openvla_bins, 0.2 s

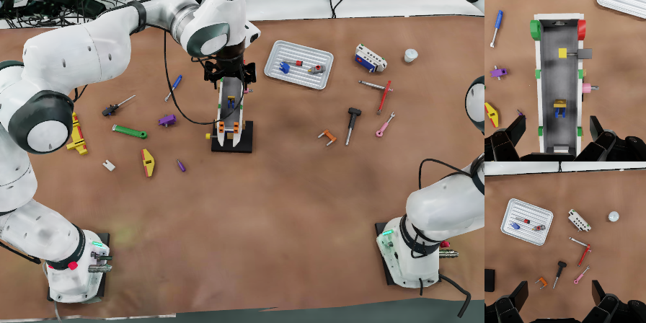R 463 -473 1060, -4 36 93, 100 -2 5, 87. L -34 -226 1134, 0 43 90, 100 4 -1, 88. Camera 1221, 0 -43 -90

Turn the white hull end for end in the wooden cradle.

128 128 128 128 128 128 253 128 134 141 128 128 128 254
